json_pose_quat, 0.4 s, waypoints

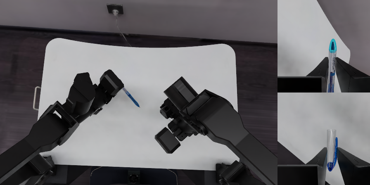R 152 -128 105, -12 13 -98, 66 -73 -18, 12. L 280 66 106, 61 -54 -59, 34 -49 80, 7. Camera 148 -6 751, 16 1 -99, 4 -100 0
{"right": {"position": [0.152, -0.128, 0.105], "rotation": [0.084, -0.930, -0.356, 0.031], "gripper": 0.012}, "left": {"position": [0.280, 0.066, 0.106], "rotation": [0.401, 0.836, 0.306, 0.215], "gripper": 0.007}}

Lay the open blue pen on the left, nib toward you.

{"right": {"position": [0.133, -0.214, 0.055], "rotation": [0.017, -0.952, -0.307, 0.007], "gripper": 0.000}, "left": {"position": [0.287, 0.165, 0.087], "rotation": [0.128, 0.966, 0.175, 0.142], "gripper": 0.000}}
